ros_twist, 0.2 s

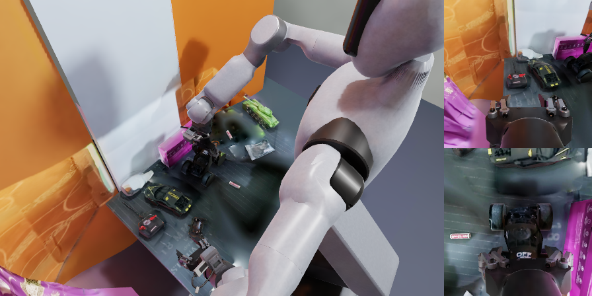R 492 -56 67, 0 0 -100, 100 -1 0, 89. L 304 327 172, 79 -22 -58, -26 -96 0, 59. Camera -11 598 1203, 33 -52 -79, -84 -54 0

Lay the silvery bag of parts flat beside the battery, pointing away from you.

right_twist: {linear: {x: 0.004, y: -0.004, z: 0.152}, angular: {x: 0.00, y: 0.00, z: 0.00}}
right_gripper: {position: 0.090}
left_twist: {linear: {x: 0.000, y: 0.000, z: 0.000}, angular: {x: 0.00, y: 0.00, z: 0.00}}
left_gripper: {position: 0.060}
